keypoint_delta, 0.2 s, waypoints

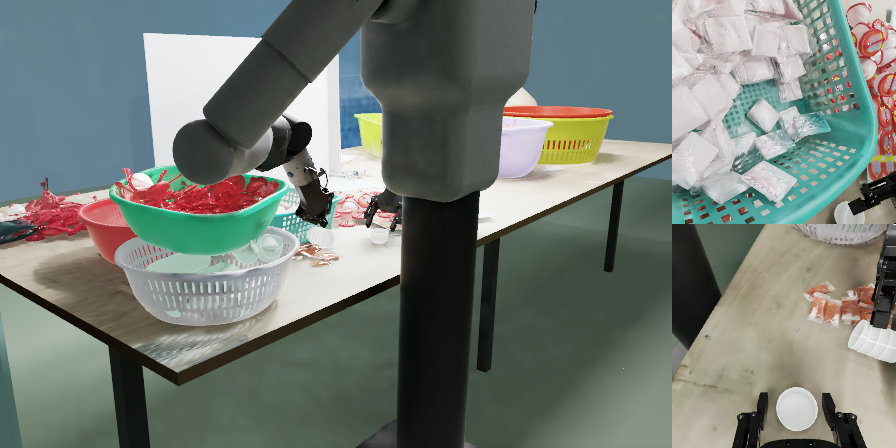R 101 339 1288, -38 60 -70, -88 -1 47, 51. L -29 327 1249, 28 82 50, 73 -51 44, 0. Camera 384, 0 26 97, 100 0 0

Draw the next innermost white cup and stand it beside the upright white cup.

R487470491518526516504515508
